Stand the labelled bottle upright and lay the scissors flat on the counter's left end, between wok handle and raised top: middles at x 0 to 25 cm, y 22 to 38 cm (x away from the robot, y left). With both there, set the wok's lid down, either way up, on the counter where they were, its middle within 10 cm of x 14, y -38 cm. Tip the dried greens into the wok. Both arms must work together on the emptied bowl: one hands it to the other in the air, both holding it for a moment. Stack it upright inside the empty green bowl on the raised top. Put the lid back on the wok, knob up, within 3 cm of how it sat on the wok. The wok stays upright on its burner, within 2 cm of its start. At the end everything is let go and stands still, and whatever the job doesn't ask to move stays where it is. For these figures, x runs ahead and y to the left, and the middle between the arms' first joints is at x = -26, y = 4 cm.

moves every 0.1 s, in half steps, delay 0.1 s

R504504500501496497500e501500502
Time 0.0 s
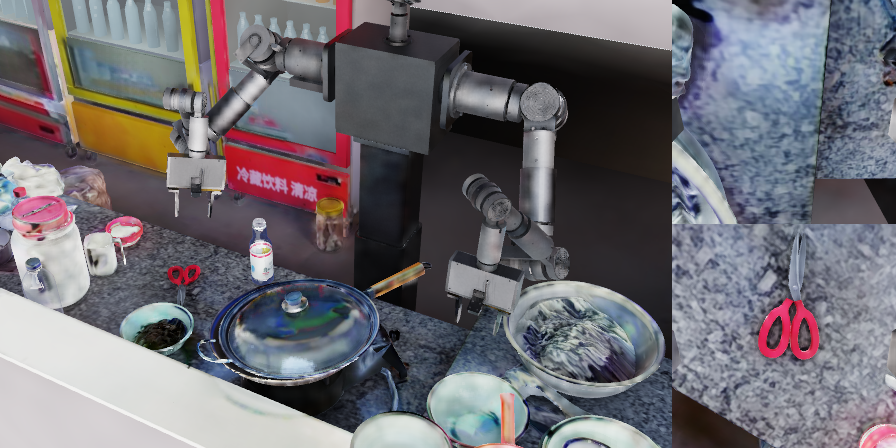C534 R404784685488596474404482481080e400774748 L577779568497600499412498547080e623760601

R519514501503482494500e503504510 L503498496
R535524502505468488500e503506519 L503498496
R550532505504456482500e506508528 L501498497
R564534509503446476500e506510537 L501498497
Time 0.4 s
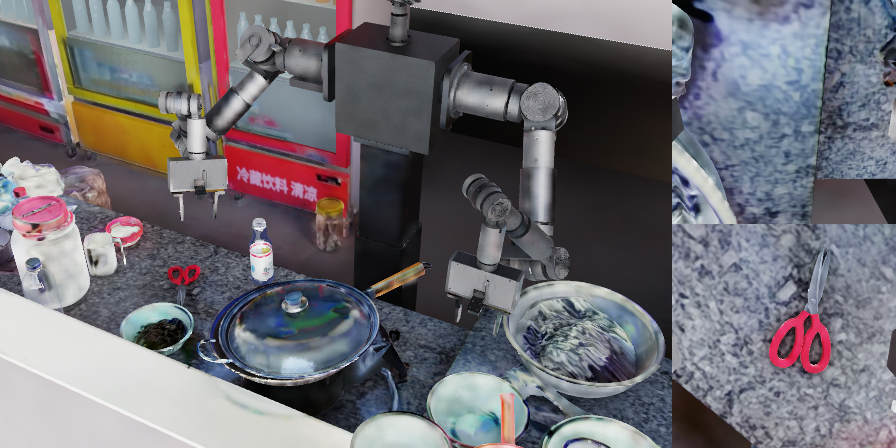C534 R410786683502596473409490459080e401775751 L577779568497600499411498546080e623760601

R576532514499442469500e507510544 L501498497
R581524516492440464500e509510547
R583514519487442459500e508510550
R578502519482448458500e508508550
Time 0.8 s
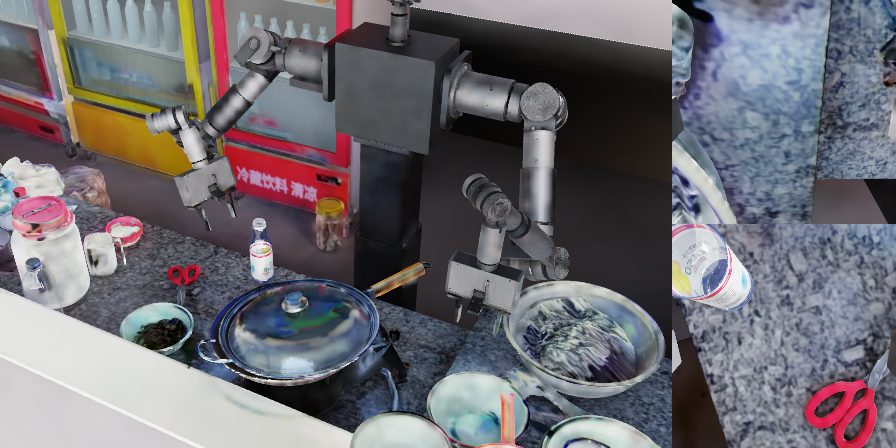C534 R427790685538589476437506423080e402777760 L577779568497600499411498546080e623760601

R569490520478456459500e509506547
R560480518477464460500e508506545
R545476512476472463500e507504539
R532476508479480468500e507502535
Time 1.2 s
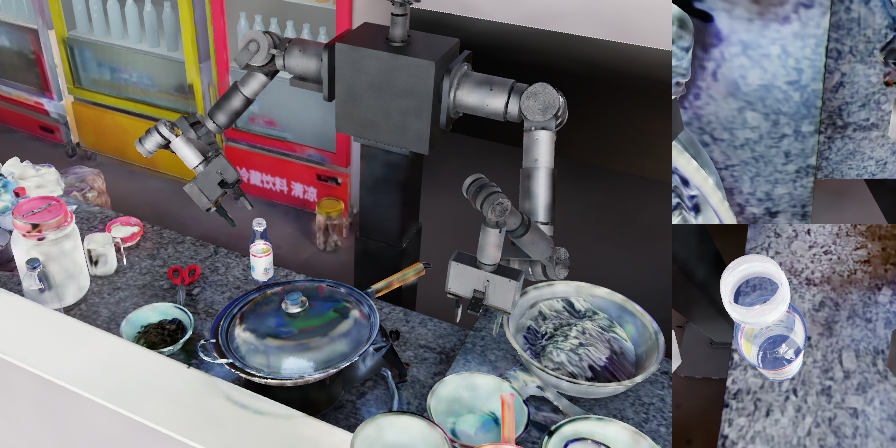C534 R439785687568569475463503407080e403778768 L577779568497600499411498546080e623760601

R520480508483488477500e505502527
R513490507491494487500e505502518
R507500505e504502507
R505504504
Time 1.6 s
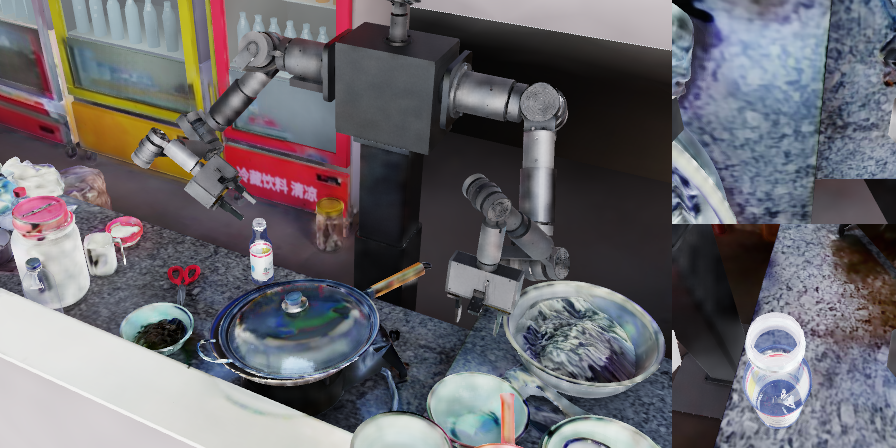C534 R441781688577558474468499405080e403778772 L577779568497600499411498546080e623760601

R505504504
R505504504
R505504502
R505504502
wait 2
R505508502500500500484
R512518501500500500484
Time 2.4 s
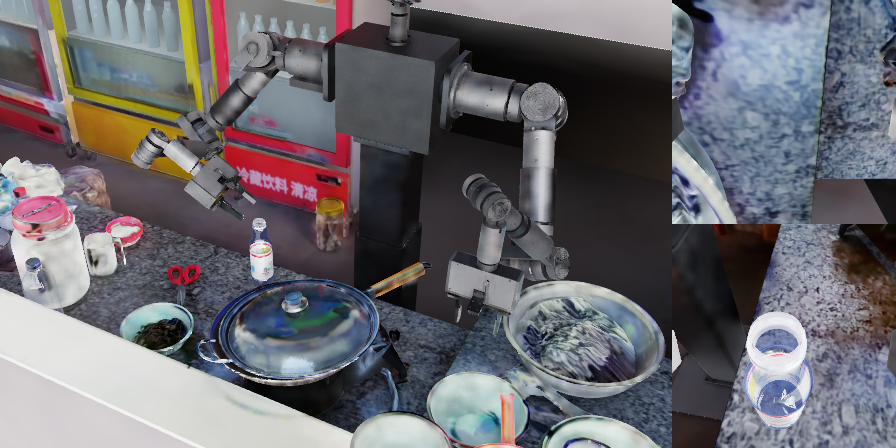C534 R441782688577558474468499405070e404778773 L577779568497600499411498546080e623760601

R514522501500500500493
R516522500
R516520500
R517520498
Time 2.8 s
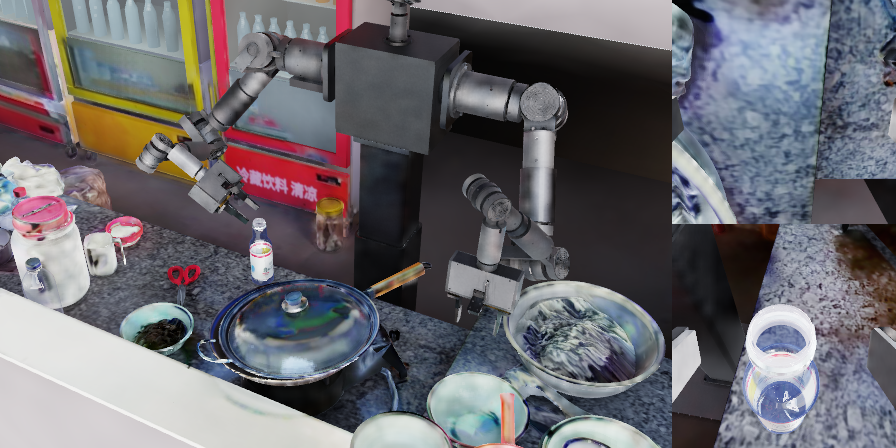C534 R444786688577558473468499405064e406779774 L577779568497600499411498546080e623760601

R519520497
R518518495
R516518496
R514516497
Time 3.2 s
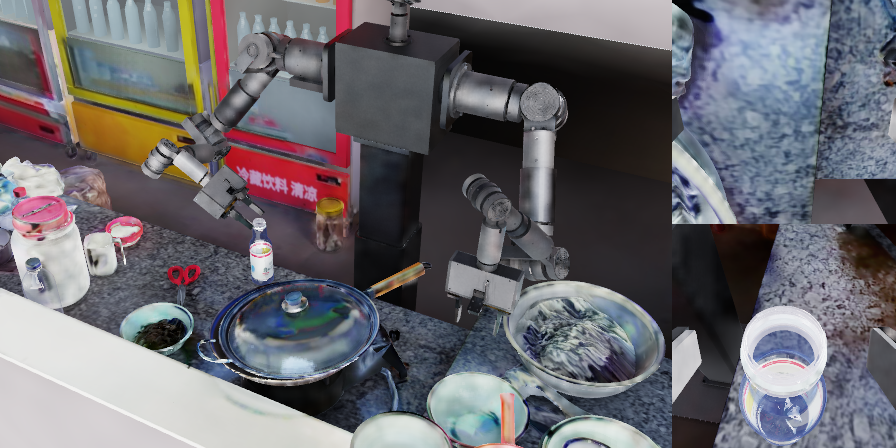C534 R447790687577559473468499405064e409781775 L577779568497600499411498546080e623760601

R509510500502500499460
R504502500502500499460
R502500499500500500475
R500500500500500500486
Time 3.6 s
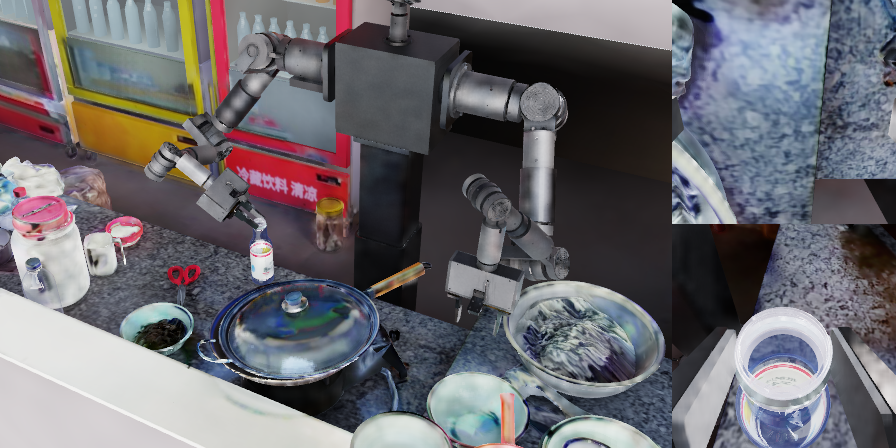C534 R449792687577558474468499405034e410781775 L577779568497600499411498546080e623760601

R500500500500500500486
R500500500500500500486
R509474491
R517448482498502501490
R540434456495506498490
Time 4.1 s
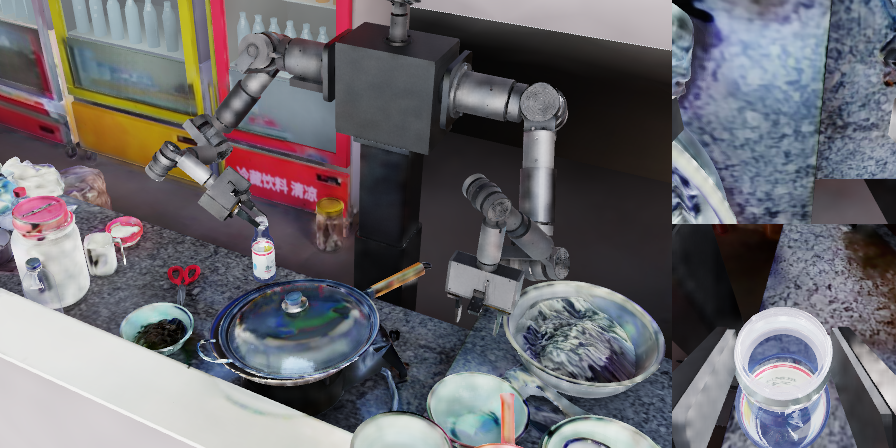C534 R450789687577559474468501405034e410781773 L577779568497600499411498546080e623760601

R559432437495508498490
R569430429492508498490
R568428427492508498490
R569430429492508498490
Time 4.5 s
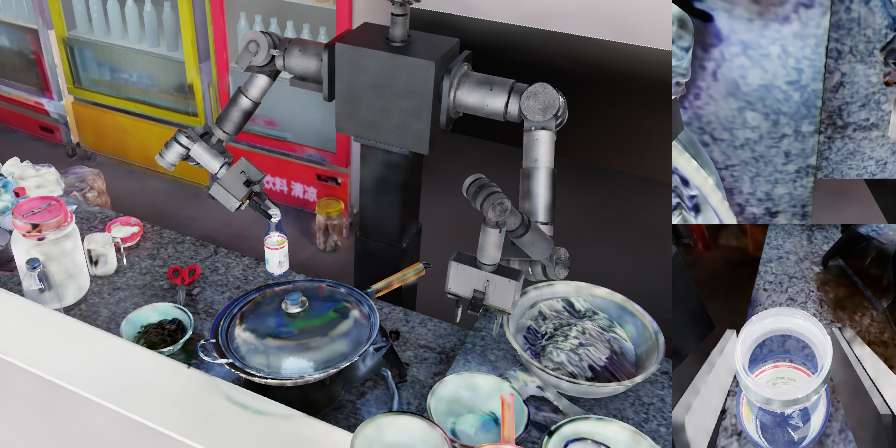C534 R463774673576556467460499408034e413783756 L577779568497600499411498546080e623760601

R571428428492506498490
R571428430492506498490
R571428428492508498490
R571428430494508497490
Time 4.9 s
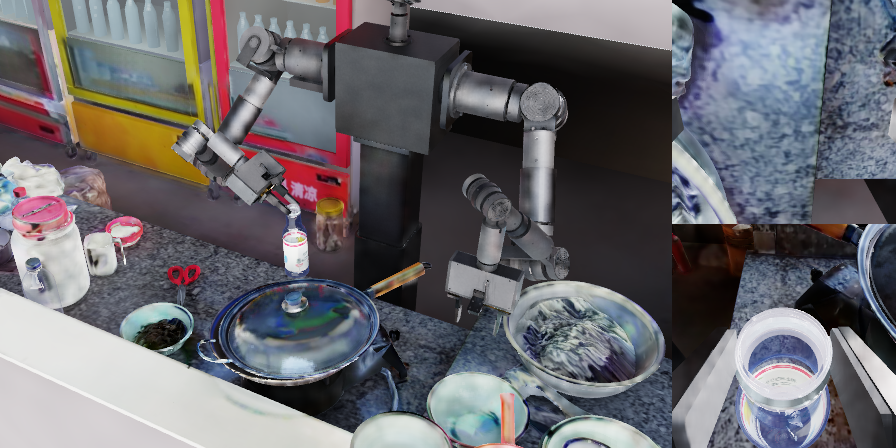C534 R475762660574554460455496411034e418782739 L577779568497600499411498546080e623760601

R571428430492506498490
R571428430493506499490
R572428432495508498490
R572428432494508497490
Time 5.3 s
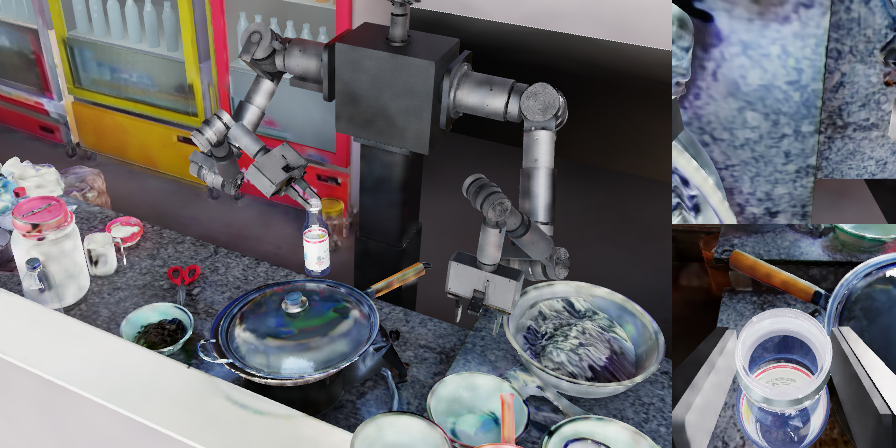C534 R489748645572551453449494414034e426777720 L577779568497600499411498546080e623760601

R572428432492506498490
R572428432492506498490
R573428434494508497490
R573430434495508498490
